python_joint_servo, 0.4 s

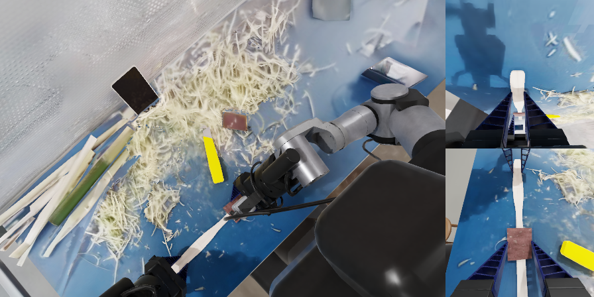R joints -33 -33 53 -128 -47 73 -103, 211 64 15, 1 63 -78, 100 -1 1, 51. L joints 3 97 -24 -123 103 45 -17, 211 281 12, 0 -38 -93, 100 -1 0, 26. Camera 231 95 979, 13 -11 -98, -69 -72 -1
right.servo_j([-0.583, -0.583, 0.923, -2.239, -0.817, 1.282, -1.795])
right.gripper.move(0.051)
left.servo_j([0.058, 1.687, -0.420, -2.142, 1.800, 0.784, -0.296])
left.gripper.move(0.026)

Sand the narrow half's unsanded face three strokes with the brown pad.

right.servo_j([-0.549, -0.668, 0.893, -2.275, -0.860, 1.265, -1.827])
right.gripper.move(0.010)
left.gripper.move(0.000)
